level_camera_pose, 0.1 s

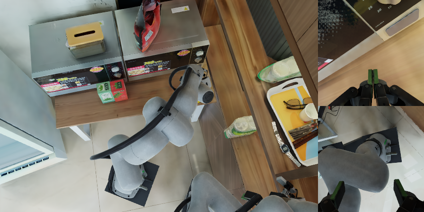R 368 1141 0, -32 94 15, 77 35 -54, 86. L 161 1510 724, -26 71 65, 89 44 -13, 0. Camera 1589, 0 94 34, 100 0 0
R592785250468594515577535446086 L540878431474571565589544487000

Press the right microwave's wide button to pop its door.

R592785250468594515577535446085 L553880437474564572592539499000
